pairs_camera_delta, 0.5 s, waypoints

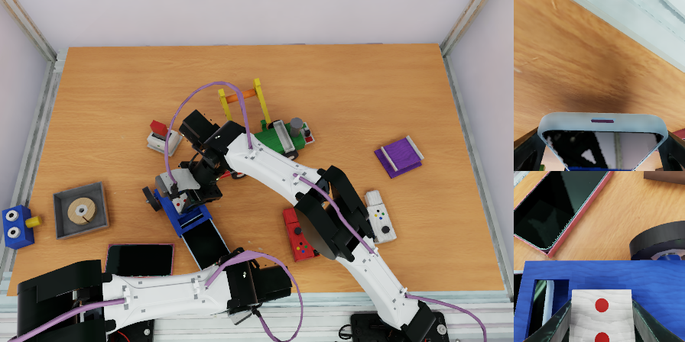R -171 74 844, -59 64 48, -52 -77 38, 36. L -79 214 801, -21 3 98, -85 49 -20, 76. Camera 863, 1 -40 -92

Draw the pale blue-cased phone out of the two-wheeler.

R: position x=-15 y=-25 z=+13 rotation rx=+1.0 ry=-2.3 rz=+1.5 grip=-11 | L: position x=+3 y=+9 z=-3 rotation rx=-1.7 ry=+0.3 rz=+1.1 grip=-11
